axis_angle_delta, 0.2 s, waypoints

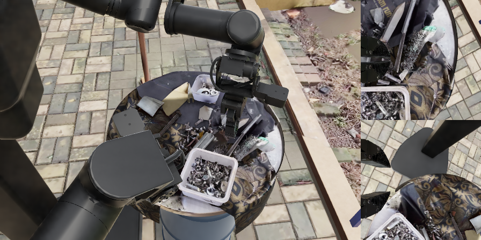R 267 -178 180, -15 31 -94, 91 42 -1, 45. L 516 43 94, 5 -6 -100, -44 -90 3, 5. Camera 327 -510 824, 4 64 -77, 100 -6 0

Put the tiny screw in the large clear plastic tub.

right position: 0.0 0.0 0.0; rotation: -0.31 -0.30 0.90 0.1; gripper: 4.5
left position: -1.7 -3.1 -0.2; rotation: -0.37 0.26 0.89 7.1; gripper: 0.0
